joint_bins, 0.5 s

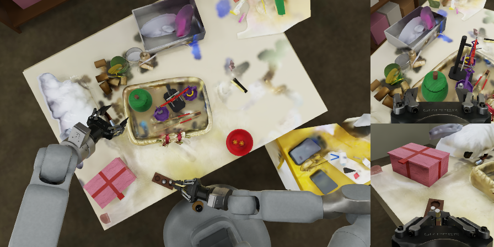R joints -53 41 -40 113 37 -14 14, 355 11 60, 56 64 -53, 75 -66 0, 9. L joints -36 -58 97 -70 -88 22 30, 660 39 253, 30 -57 -76, -89 -46 0, 69. Camera 469 -108 1263, 5 -3 -100, -47 -88 0

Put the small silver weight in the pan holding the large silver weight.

124 134 153 135 148 109 151 0 128 128 128 128 128 128 128 177
